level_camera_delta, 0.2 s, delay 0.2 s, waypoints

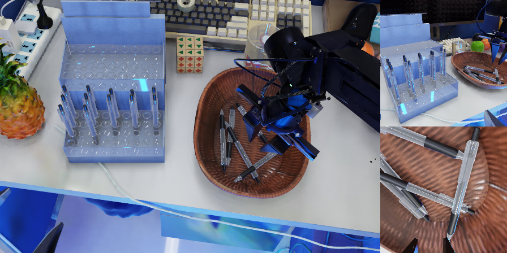R 146 638 387, -22 97 4, 71 19 -68, 20. L -195 539 211, 52 2 85, 85 1 -52, 88. Camera 724, 3 83 55, 100 -4 0

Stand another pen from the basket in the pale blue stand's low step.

R514502494479513490502 L500500500500500500500
